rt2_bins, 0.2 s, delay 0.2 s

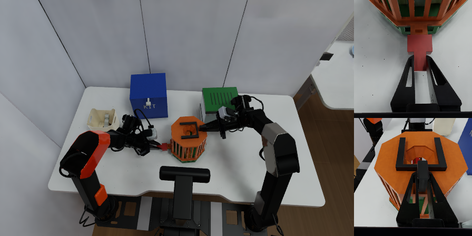R 297 -79 185, -14 96 -25, 99 15 0, 12. L 267 113 46, 12 -76 -64, -99 -15 -1, 15. Camera -150 5 933, 55 3 -84, 6 -100 0

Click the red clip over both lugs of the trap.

0 128 127 128 128 128 128 255 129 123 128 128 128 128 255
